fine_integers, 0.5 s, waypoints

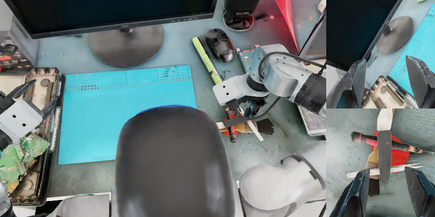R 227 -195 78, -16 7 -98, 98 17 -14, 38. L 241 236 212, 84 -47 -28, -53 -55 -64, 43. Camera -27 22 682, 42 -4 -91, -8 -100 0
22743,-19455,7845,-19262,-22634,675,3848,24108,23565,21226,-19539,14108,-18036,4252

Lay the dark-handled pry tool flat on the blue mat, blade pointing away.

22004,-19312,3631,-19105,-22693,582,3900,24122,23564,21230,-19556,14072,-18012,4193
